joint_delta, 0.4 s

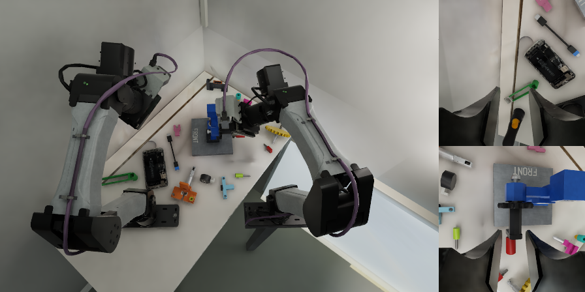R joints 13 66 56 -56 -42 -76, 222 -65 166, 14 72 -68, 97 3 24, 29. L joints -6 62 76 -74 0 34, 216 204 244, 50 -5 -86, -56 -78 -28, 36. Camera -192 -8 837, 47 -2 -88, -2 -100 1

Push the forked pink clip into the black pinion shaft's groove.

R491489521474501499501 L500500500500500500499
